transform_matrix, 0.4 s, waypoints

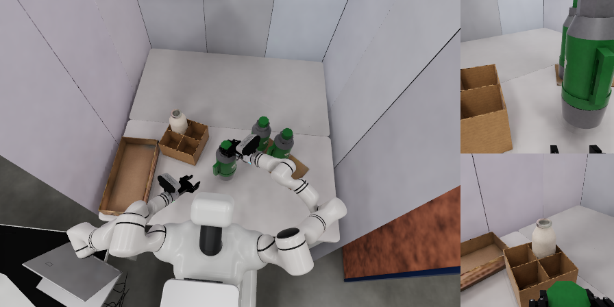R 443 -2 310, 51 69 -51, 79 -61 -3, 46. L 333 137 134, 69 -48 -54, -57 -82 0, 44. Camera -128 -49 1354, 46 2 -89, 9 -100 2
right matrix: 0.327 0.795 0.511 0.443 0.390 -0.606 0.693 -0.002 0.861 -0.027 -0.508 0.310; gripper: 0.046
left matrix: 0.441 -0.572 0.691 0.333 -0.311 -0.820 -0.480 0.137 0.842 -0.003 -0.540 0.134; gripper: 0.044

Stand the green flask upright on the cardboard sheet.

right matrix: 0.338 0.751 0.567 0.435 0.365 -0.660 0.657 -0.160 0.868 -0.015 -0.497 0.328; gripper: 0.001
left matrix: 0.441 -0.572 0.692 0.333 -0.311 -0.820 -0.480 0.137 0.842 -0.004 -0.540 0.134
